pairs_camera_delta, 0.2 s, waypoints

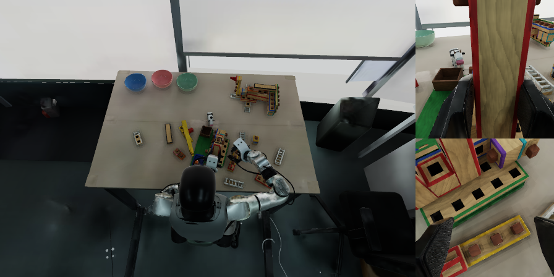R 135 70 1170, -50 -13 86, 73 -59 34, 74. L 43 59 1123, 27 -84 47, 96 25 -11, 31. Camera 1139, 2 -48 -88

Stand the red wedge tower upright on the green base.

R: position x=+0 y=+0 z=+0 grip=+1 | L: position x=-1 y=+3 z=+3 rotation rx=+0.0 ry=-0.4 rz=+0.1 grip=-31
